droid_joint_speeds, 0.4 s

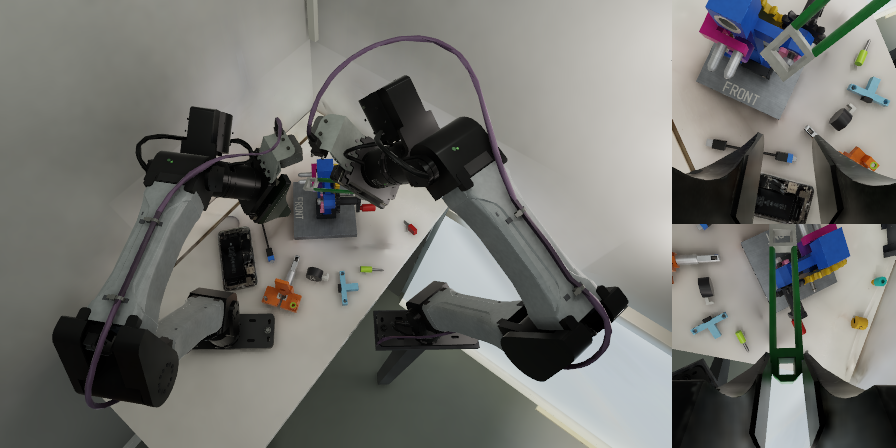R joints 36 60 78 -70 -9 -32, 180 -66 264, 39 47 -79, 90 -38 22, 25. L joints -10 57 54 -55 39 41, 201 80 186, 30 -69 -66, -90 -44 5, 40. Camera -192 -8 837, 47 -2 -88, -2 -100 1

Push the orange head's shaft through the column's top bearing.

[-0.52, 0.01, 0.07, -0.15, 0.06, 0.18, 0.88, -0.77, -0.62, -0.30, -0.08, -0.91, -1.08, 0.54]
